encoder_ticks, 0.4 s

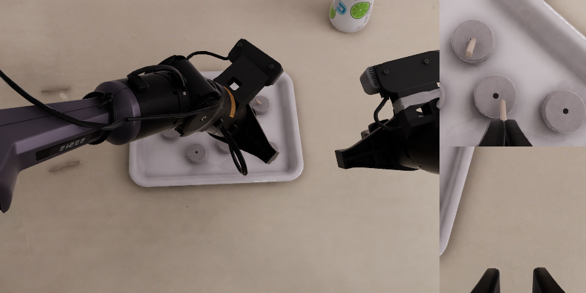R joints 20 81 -39 2 26 -2, 292 -202 136, 47 16 -87, 33 -94 0, 16. L joints -48 117 -77 5 27 -5, 341 -36 64, 34 -32 -88, -70 -72 0, 3. Camera 6 -1 696, 42 -1 -91, 4 -100 3
2272,2974,1605,2067,2343,2020,16,1497,3376,1173,2106,2358,1989,3

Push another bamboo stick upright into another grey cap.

2272,2974,1605,2067,2343,2020,17,1506,3386,1167,2101,2349,1996,0
